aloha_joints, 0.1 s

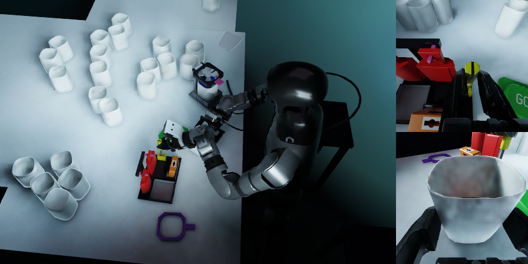R joints -31 -36 43 28 35 -19 47, 281 -35 39, 27 92 -29, 96 -28 0, 72. L joints -45 16 -30 1 -59 35 73, 397 71 103, 85 21 -48, 23 -97 -2, 16. Camera 58 608 1090, 20 -53 -83, -94 -35 0
[-0.794, 0.281, -0.528, 0.016, -1.031, 0.610, 1.268, 0.20, -0.540, -0.624, 0.746, 0.492, 0.604, -0.337, 0.814, 0.90]

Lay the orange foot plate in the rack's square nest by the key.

[-0.809, 0.282, -0.515, -0.002, -1.047, 0.637, 1.294, 0.06, -0.540, -0.624, 0.746, 0.492, 0.604, -0.337, 0.814, 0.74]
